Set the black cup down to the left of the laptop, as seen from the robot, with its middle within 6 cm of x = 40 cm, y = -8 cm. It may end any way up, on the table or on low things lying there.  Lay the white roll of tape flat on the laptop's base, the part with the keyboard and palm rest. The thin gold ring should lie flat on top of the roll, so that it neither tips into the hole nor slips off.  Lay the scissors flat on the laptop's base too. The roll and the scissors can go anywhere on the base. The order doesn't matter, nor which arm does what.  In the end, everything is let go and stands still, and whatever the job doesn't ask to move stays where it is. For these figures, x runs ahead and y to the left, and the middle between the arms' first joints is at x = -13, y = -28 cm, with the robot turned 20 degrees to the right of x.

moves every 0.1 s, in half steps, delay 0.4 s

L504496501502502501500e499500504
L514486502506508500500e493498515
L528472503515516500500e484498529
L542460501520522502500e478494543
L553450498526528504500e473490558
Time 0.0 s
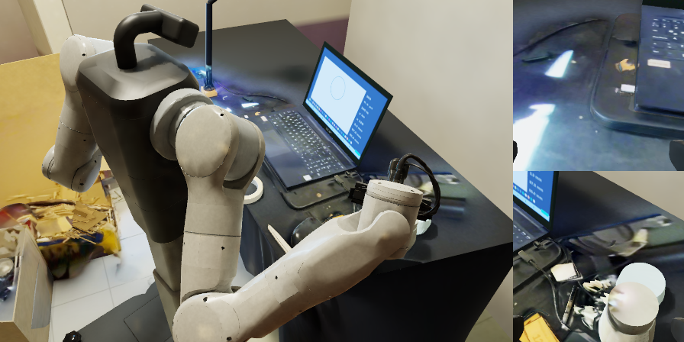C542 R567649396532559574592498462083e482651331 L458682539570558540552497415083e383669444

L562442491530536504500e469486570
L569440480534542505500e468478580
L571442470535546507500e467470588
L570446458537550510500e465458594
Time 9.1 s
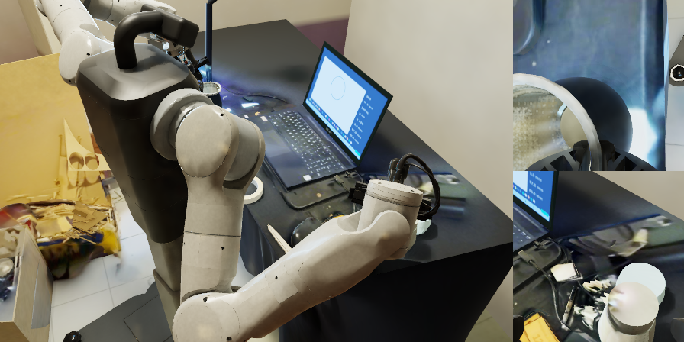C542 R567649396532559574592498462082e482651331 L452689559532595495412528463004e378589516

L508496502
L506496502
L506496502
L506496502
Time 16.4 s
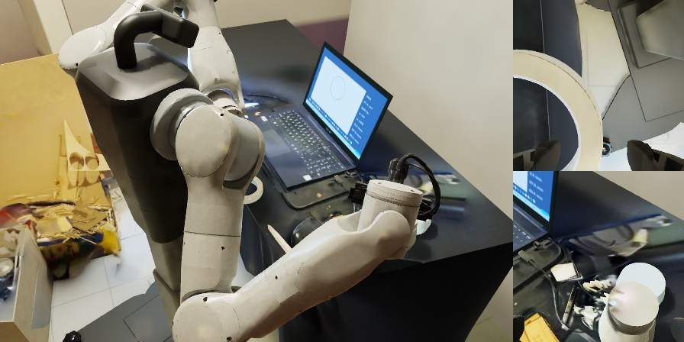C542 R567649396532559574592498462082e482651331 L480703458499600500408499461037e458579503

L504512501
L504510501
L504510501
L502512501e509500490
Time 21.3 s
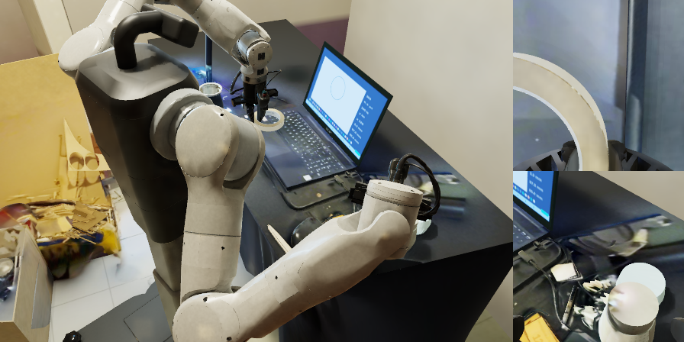C542 R567649396532559574592498462082e482651331 L499694523500600500408500462014e439578516

L486554529e510530507
L491528516e505516504
L501504504
hold
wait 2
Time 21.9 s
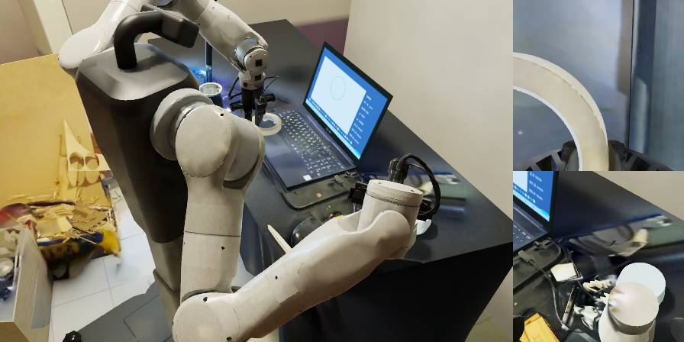C542 R567649396532559574592498462082e482651331 L497701527500600499408499461014e440582517

hold
L503500499500500500515
L503500499500500500515
L501500498500500500511
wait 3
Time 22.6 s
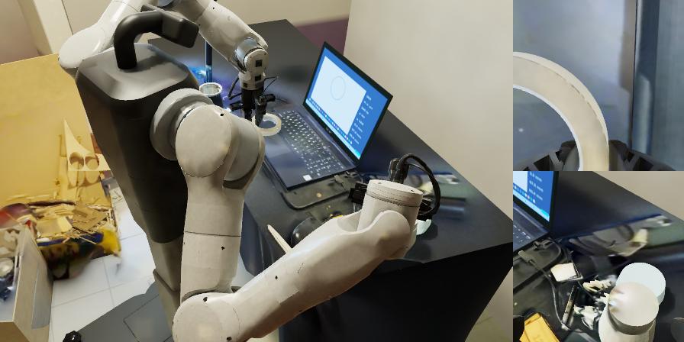C542 R567649396532559574592498462082e482651331 L497702527500600500408500462021e440582517

hold
L500466500
L500432500
L504450501
L501488498
L494502498
L496502499
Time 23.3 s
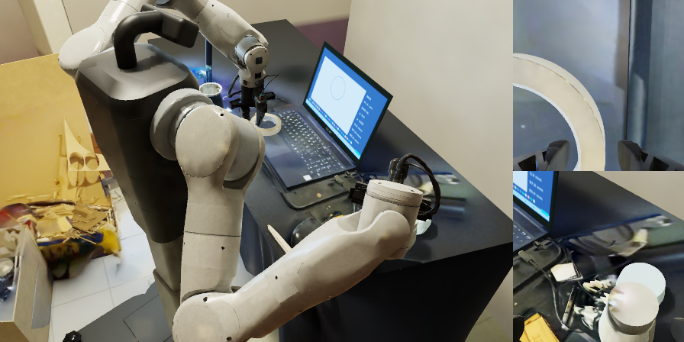C542 R567649396532559574592498462082e482651331 L497697527499600500408499462027e440580516

hold
hold
L482504505e488500505
L443514509503496503500e462500513
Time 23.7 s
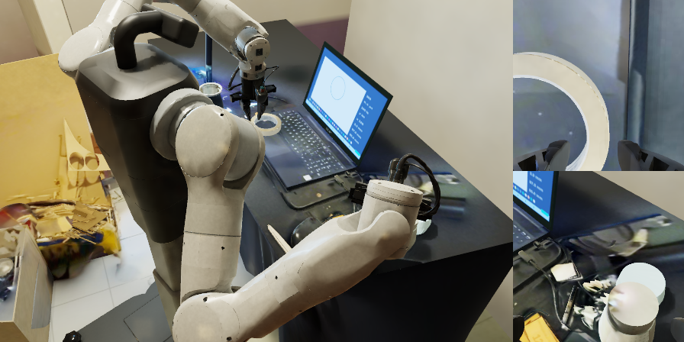C542 R567649396532559574592498462082e482651331 L497693527500600500408500462027e438577516

L396526509504496508500e432500522
L366534490501498509500e407506527
L361534468e391510524
L377530439498502499500e388516516
L406522426496504494500e399520507
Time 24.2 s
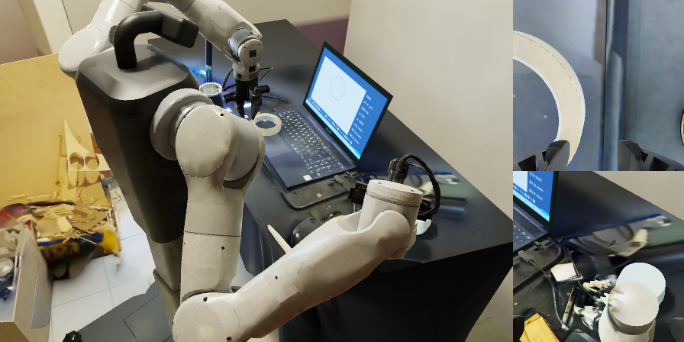C542 R567649396532559574592498462082e482651331 L489695529498600502408499460027e432577518

L437514427494504494500e420520501
L468506450496504494500e452514499
L490502478e482504498
L499500496
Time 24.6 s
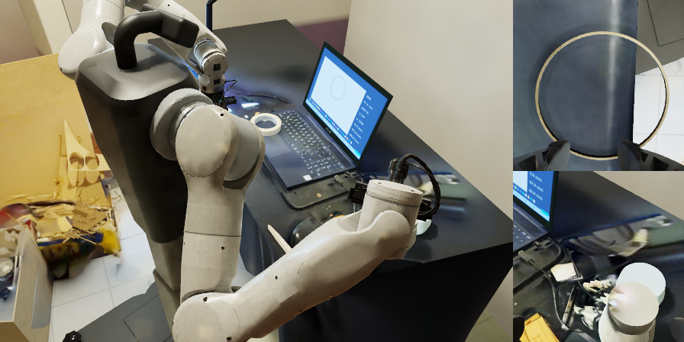C542 R567649396532559574592498462082e482651331 L463702522497600502408498460027e412579522

hold
hold
hold
L497512503
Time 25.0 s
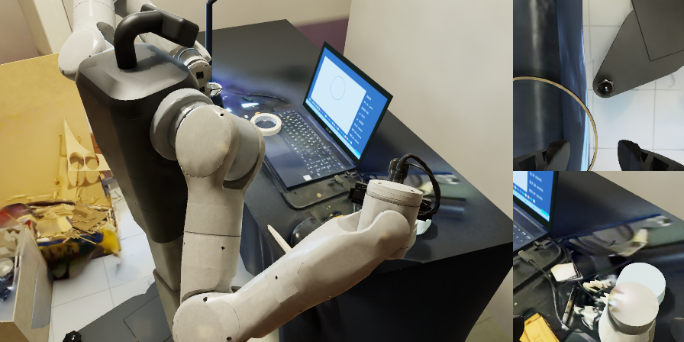C542 R567649396532559574592498462082e482651331 L457703514500600500408500462027e402582522

L496522505
L496524507
L498520506
L499516504
L499512502
L501510503
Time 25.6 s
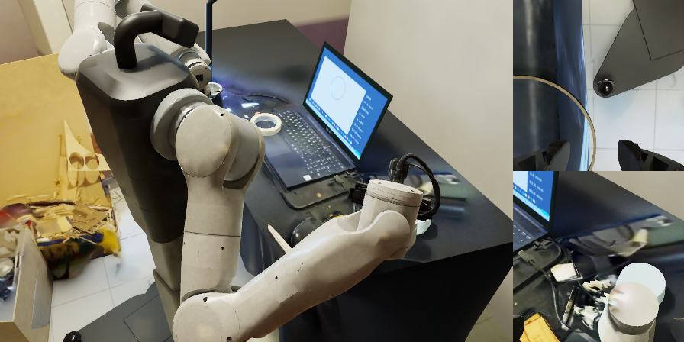C542 R567649396532559574592498462082e482651331 L457706514500600500408500461027e403583523

L501510503
L501510504
L501510504
L503506503
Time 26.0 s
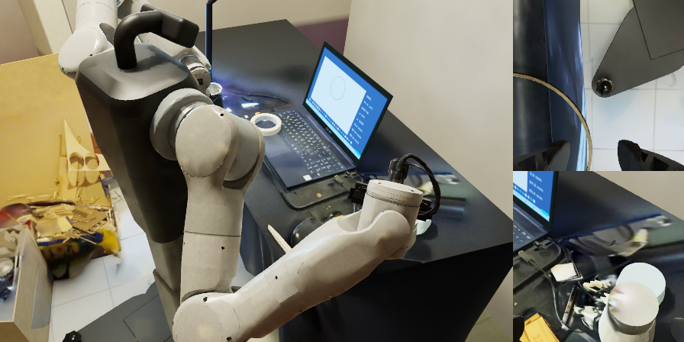C542 R567649396532559574592498462082e482651331 L456709514500600500408500461027e404585523

hold
hold
hold
hold
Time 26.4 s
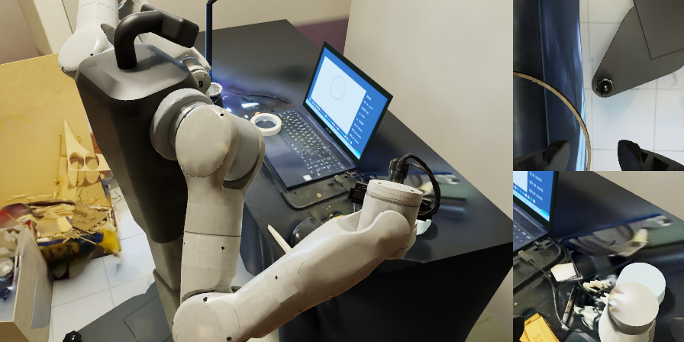C542 R567649396532559574592498462082e482651331 L456711515500600500408500461027e405586524

hold
hold
L500500500500500500473
L500500500500500500473
L500500500500500500487
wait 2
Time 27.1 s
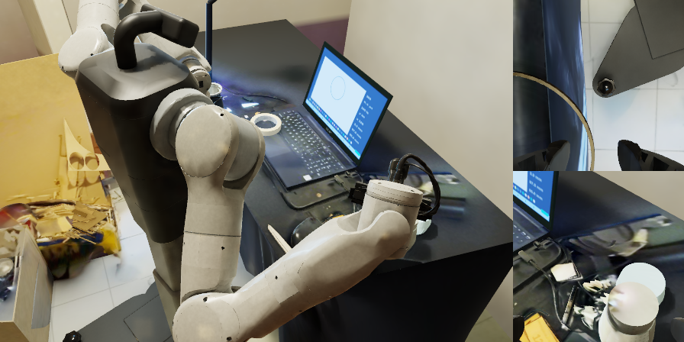C542 R567649396532559574592498462082e482651331 L456711515500600500408500462020e405586524

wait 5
L499478502e485492495
L501432503e452476485
L503400499e430470477
L503416497e442480479
L503462497e472492489
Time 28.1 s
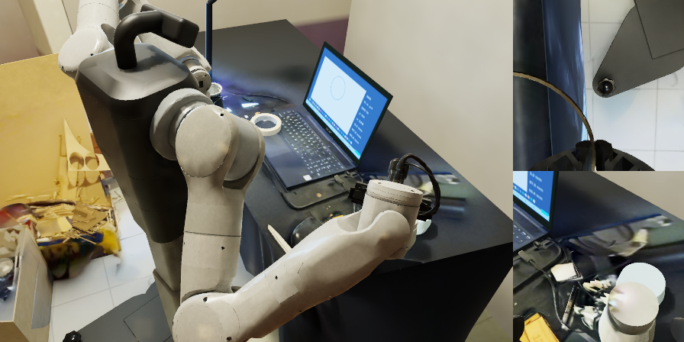C542 R567649396532559574592498462082e482651331 L456710515500600500408500462002e404586523

L501492498
hold
hold
hold
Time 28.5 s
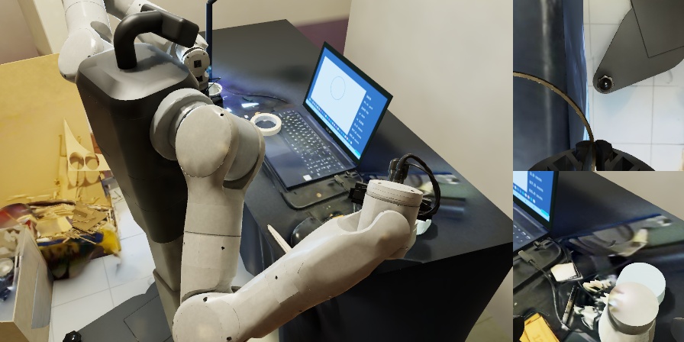C542 R567649396532559574592498462082e482651331 L456695515500600500408500462002e394582520

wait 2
L503500509e506498502
L517500533503498503499e528494505
L540498557506496506499e560492511
L570496569506496506499e586494513
L597496565505498504499e601502512
L619498549e609512506
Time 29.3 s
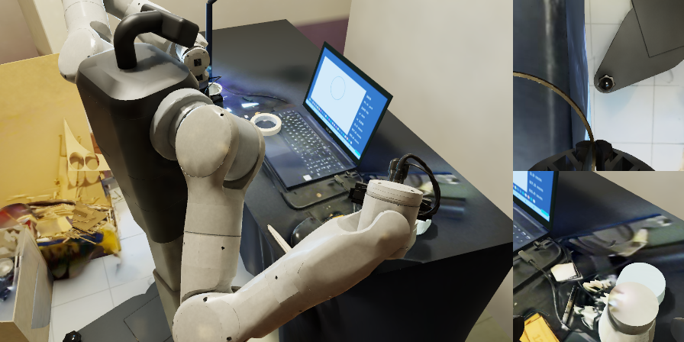C542 R567649396532559574592498462082e482651331 L457694517500600500408500462002e396581520

L629500523497500495499e607520501
L626502501494502492499e594524495
L602502489494502494499e574524492
L565502487e546518494
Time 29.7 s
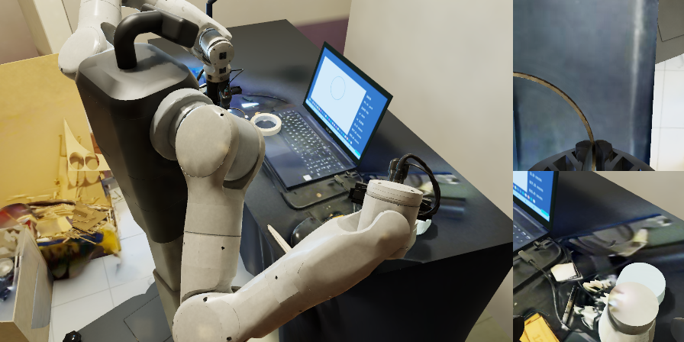C542 R567649396532559574592498462082e482651331 L473694528496600504408498460002e412581522

L527500496e520508498
L506500500
hold
hold
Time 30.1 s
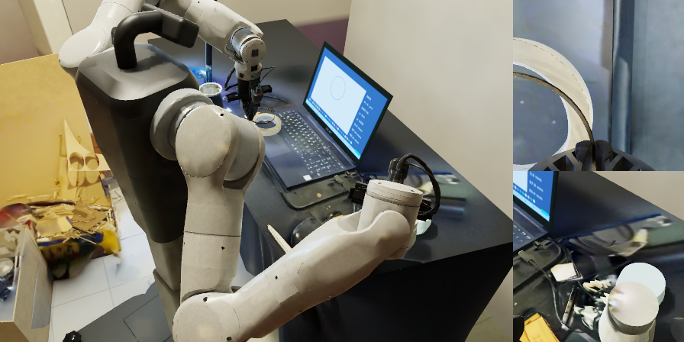C542 R567649396532559574592498462082e482651331 L496694528500600501408500462002e429585522

hold
hold
L501512498e504504499
L500530500e513510498
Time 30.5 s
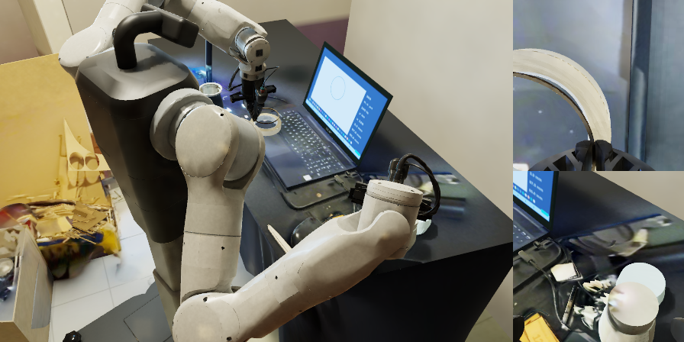C542 R567649396532559574592498462082e482651331 L498694528500600500408500462002e432586521

L497536501e515510499
L497520501e509506499
L499504502
hold
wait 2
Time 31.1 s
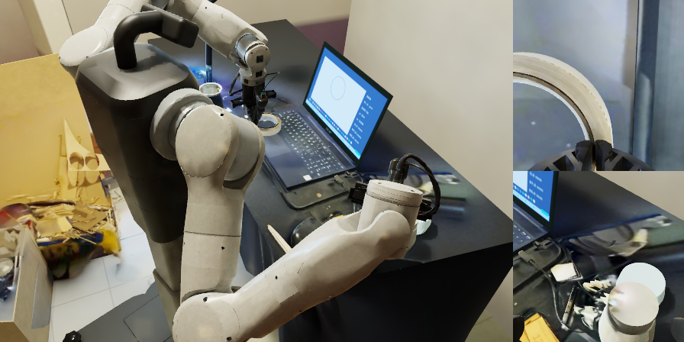C542 R567649396532559574592498462082e482651331 L498698527500600500408500461002e434587521

L498502499500500500517
L500502500500500500517
L498502499500500500512
hold
hold
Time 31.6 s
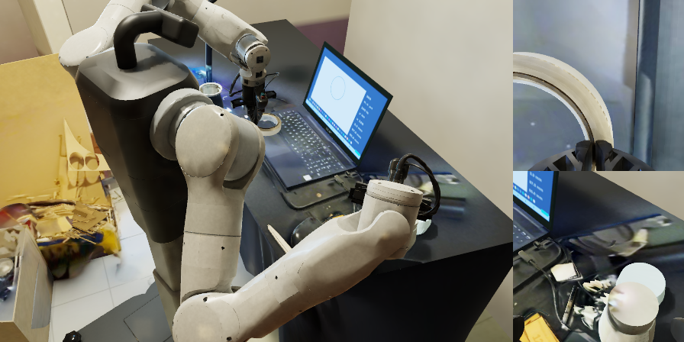C542 R567649396532559574592498462082e482651331 L498699527500600500408500461004e434587521

hold
hold
hold
hold
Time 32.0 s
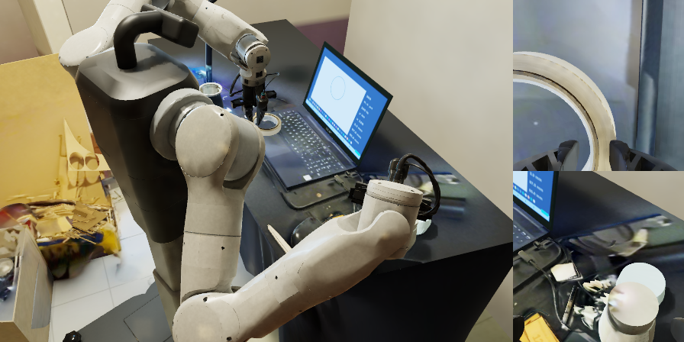C542 R567649396532559574592498462082e482651331 L498699528500600500408500461017e432586521

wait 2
L484464518e474482502
L447388552e417446503
L427328575e375428495
L440356554e394446489
L477436520e454478493
L497486503
L501496503
L503496505
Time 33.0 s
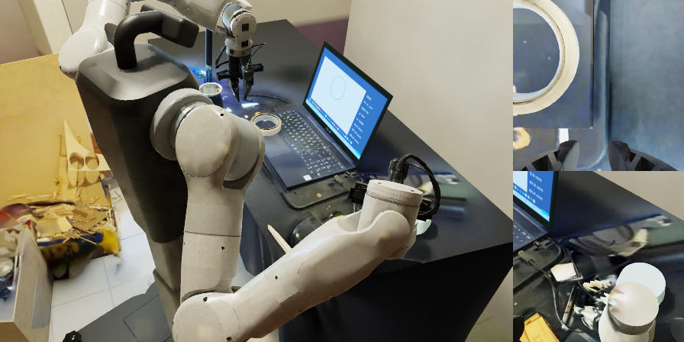C542 R567649396532559574592498462082e482651331 L486676537499600500408499461017e418578521

L503494505
L503494505
L504496506
L504496506
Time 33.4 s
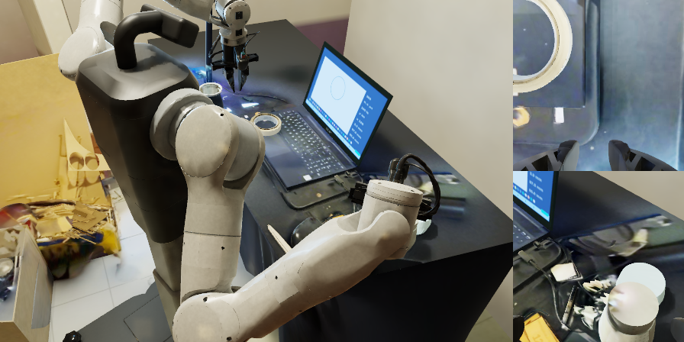C542 R567649396532559574592498462082e482650330 L484672538499600500408499461017e413576520

L503496505
L504496506
L505496504
L505494504
L504494506
L504496506
R497510503494496498500e500494494 L505496504
R483536513482482496500e502476482 L505494504
R460572525466462495500e507454466 L504494506
R436604528455446496500e512436458 L504494506
R409624523453434497500e515424454 L505494504
R385630511457426503500e518418457 L505496504
R367622497463426509500e524418466 L504496506
R366602484470432514500e525428474 L504494506
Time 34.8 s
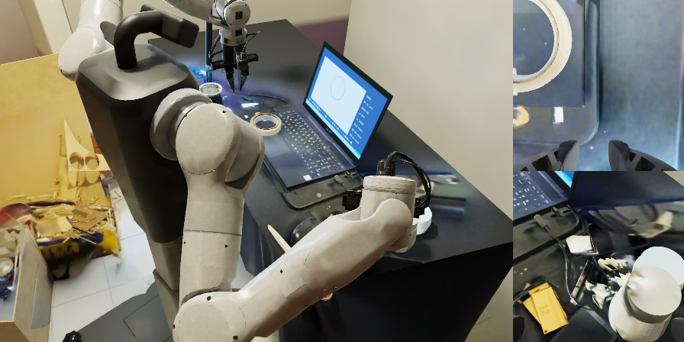C542 R562659399521570568598489481082e483644326 L484672538499600500408499461017e413576520

R384574481479444514500e526444483 L505494504
R425544484488466511500e518466491 L505494504
R466518493496488505500e505486497 L504494506
R492504498 L504496506
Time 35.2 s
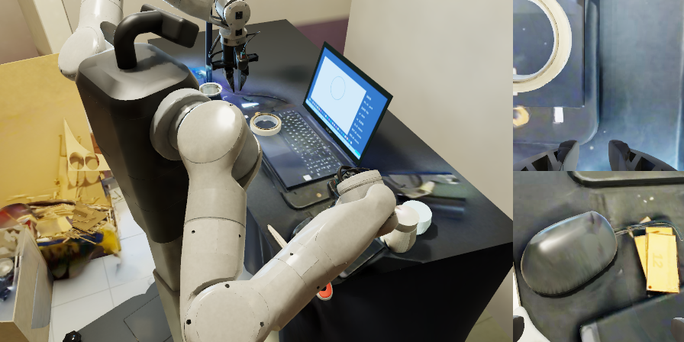C542 R539683401490587548593491535082e487629318 L484672538499600500408499461017e413576520

L505496504
L505494504
L504494506
L504496506
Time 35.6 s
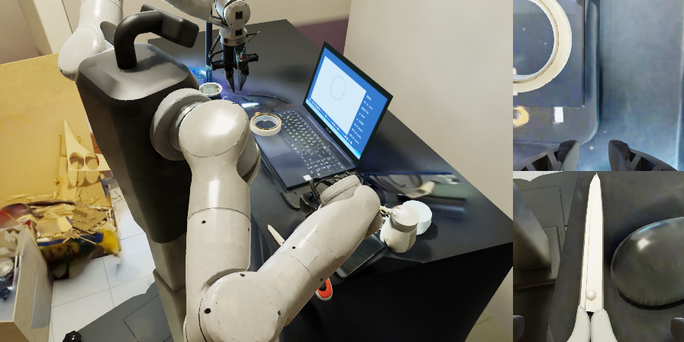C542 R526691399476589538584500554082e490623316 L484672538499600500408499461017e413576520

L505496504
L505494504
L504494506
L504496506
L505496504
L505494504
L504494506
L504494506
R497512503500500500460 L505496504
R494524504500502500460 L505496504
R492528504499502502463 L504494506
R492528504499502502482 L504494506
R496522505500502500493 L505496504
R496520505 L505496504
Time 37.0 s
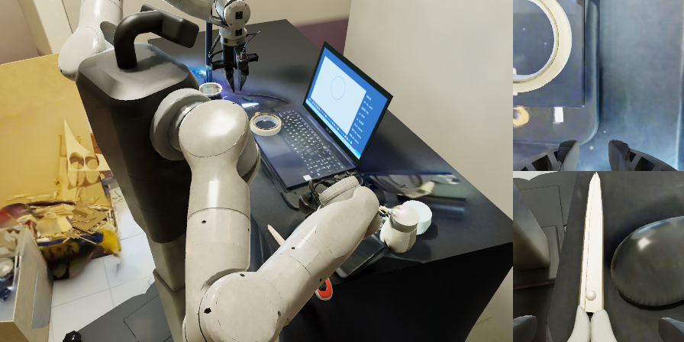C542 R526692399476589539584499554059e490623316 L484672538499600500408499461017e413576520

R496522507500502500500e497516503 L504494506
R496522507e496520505 L504494506
R496518507 L505496504
R498516506 L505496504
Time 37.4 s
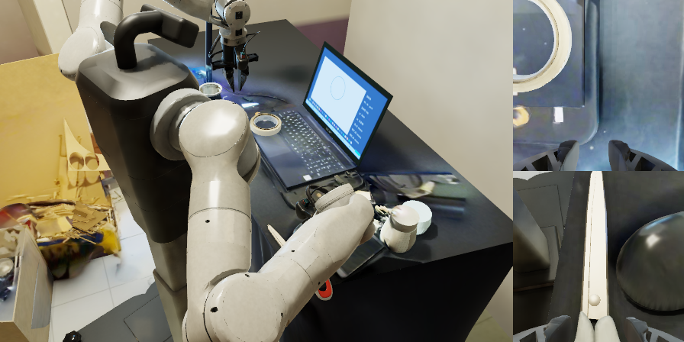C542 R525697400476589539585500552032e490623317 L484672538499600500408499461017e413576520

R498516506500502500500 L504494506
R498514506 L504494506
R496512505 L505496504
R498510506 L505496504
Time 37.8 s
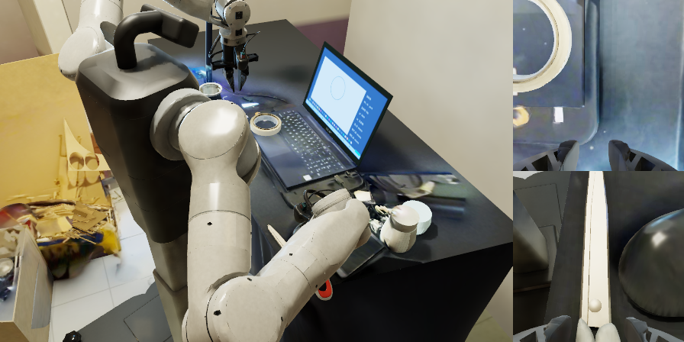C542 R524702401476589539586500552032e490625317 L484672538499600500408499461017e413576520

R498510506e499514504 L504494506
R498510506e496514505 L504494506
R498508506 L505496504
R501508504 L505496504
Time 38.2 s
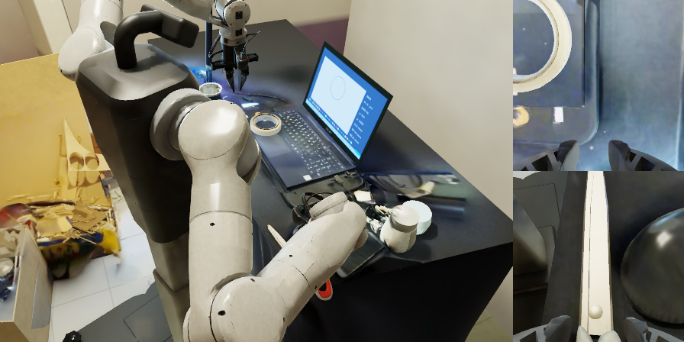C542 R523704401477589539586500551032e490626318 L484672538499600500408499461017e413576520

R501508504 L504494506
R499506504 L504494506
R499506504 L505496504
R501506503 L505496504
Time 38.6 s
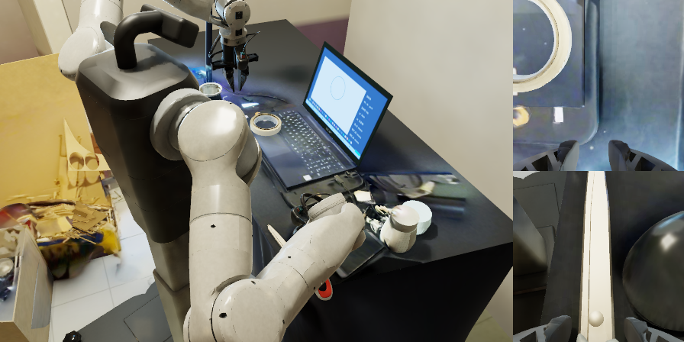C542 R523706402477589539586500551032e490628318 L484672538499600500408499461017e413576520

R501504503 L504494506
R501504503 L504494506
R501506504 L505496504
R499506504 L505496504
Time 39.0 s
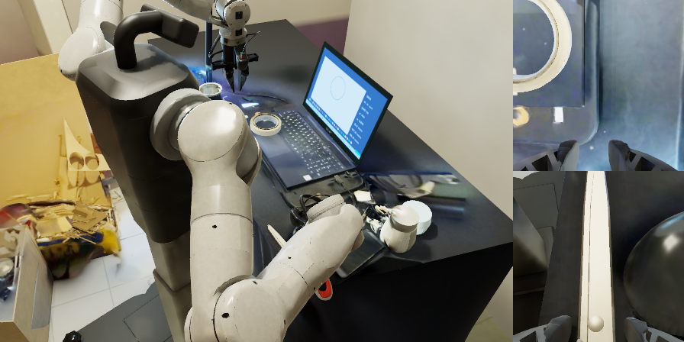C542 R522707403477589539586500551032e491628318 L484672538499600500408499461017e413576520

R499506504 L504494506
R501504503 L504494506
R501504503 L505496504
R501506504 L505496504
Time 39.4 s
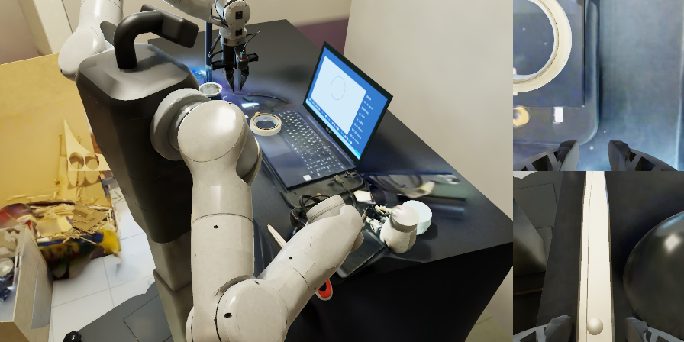C542 R522708403477589539586500551032e491629318 L484672538499600500408499461017e413576520

R499506502 L504494506
R501502503 L504494506
L505496504
L505496504
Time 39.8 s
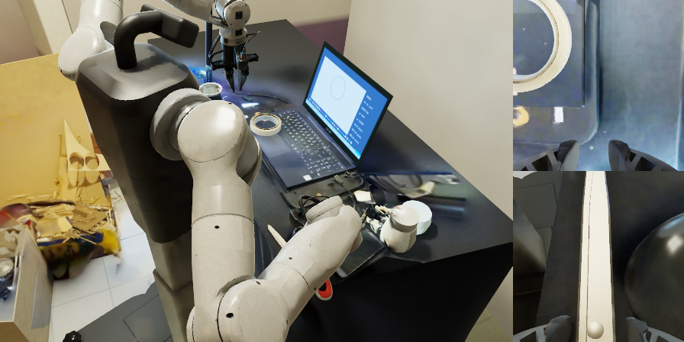C542 R522709403477589539586500551032e492629319 L484672538499600500408499461017e413576520

L504494506
L504494506
L505494504
L505496504
L504496506
L504494506
L505494504
L505496504
L504494506
L504494506
R500500500500500500468 L505496504
R500500500500500500468 L505496504
R500500500500500500480 L504494506
R500500500500500500480 L504494506
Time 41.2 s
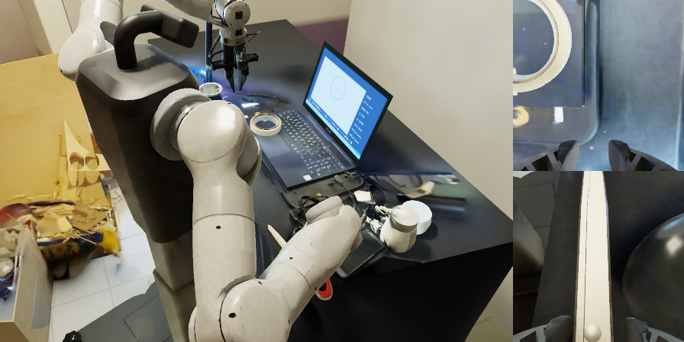C542 R522709404477589539586500551032e492629319 L484672538499600500408499461017e413576520

R500500500500500500480 L505496504
L505496504
L504494506
L504494506
L505496504
L505496504
L504494506
L504494506
L505496504
L505494504
L504494506
L504496506
L505496504
L505494504
R502478501e492496498 L504494506
R502428501502502501490e481488494 L504496506
R496390499e470482490 L505496504
R494410494499498497490e475484494 L505494504
R497458495e489492496 L504494506
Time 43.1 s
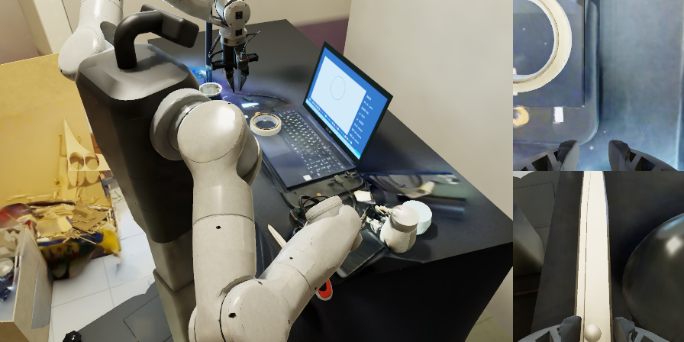C542 R522709404477589539586500551020e492629319 L484672538499600500408499461017e413576520

R501490498 L504496506
L505496504
L505494504
L504494506
